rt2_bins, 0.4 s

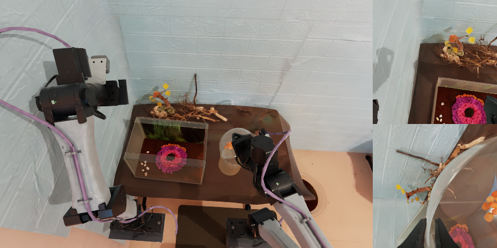R 272 -129 272, 85 28 -44, -30 -42 -86, 7. L 300 287 457, 72 7 -69, 11 -99 1, 90. Camera -101 28 914, 55 3 -84, 6 -100 0

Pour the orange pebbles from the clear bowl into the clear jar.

0 114 122 128 139 104 129 247 128 128 128 128 128 128 0
